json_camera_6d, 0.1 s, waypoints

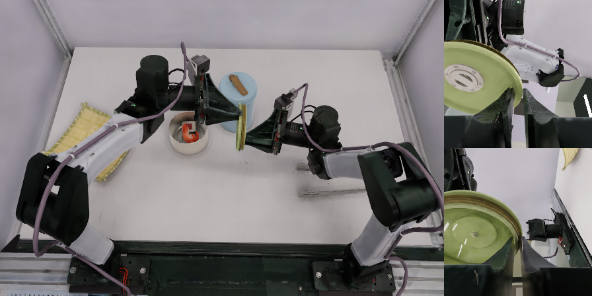R 58 -26 878, -97 -18 13, 1 52 85, 4. L 30 -85 791, 99 -3 14, 11 -52 -85, 8. Camera 945, 0 -50 -87
{"right": {"position": [0.058, -0.026, 0.878], "rotation": [0.224, -0.834, 0.505, 0.013, 0.520, 0.854], "gripper": 0.004}, "left": {"position": [0.030, -0.085, 0.791], "rotation": [-0.103, -0.856, 0.506, 0.106, -0.515, -0.851], "gripper": 0.008}}

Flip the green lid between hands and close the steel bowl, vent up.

{"right": {"position": [0.058, -0.026, 0.879], "rotation": [0.226, -0.836, 0.500, 0.020, 0.517, 0.856], "gripper": 0.017}, "left": {"position": [0.030, -0.084, 0.791], "rotation": [-0.106, -0.858, 0.503, 0.104, -0.513, -0.852], "gripper": 0.001}}
